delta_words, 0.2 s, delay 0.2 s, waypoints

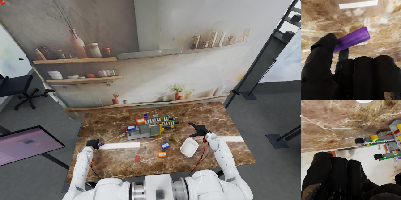R 353 1093 574, -81 58 10, -12 0 -99, 96, tips -48 -73 210, -30 -213 203, -24 -127 100, -12 -129 91, 9 -120 82. L -511 1205 498, 30 94 14, -49 2 87, 18, tips -19 129 201, -11 149 190, -28 125 101, -16 122 93, 2 118 86. Camera 1237, -2 75 66, 100 2 0

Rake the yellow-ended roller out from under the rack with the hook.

R right 0 tipaway 0 L left 4 up 2 tipaway 0 close 18t500500500i500500500
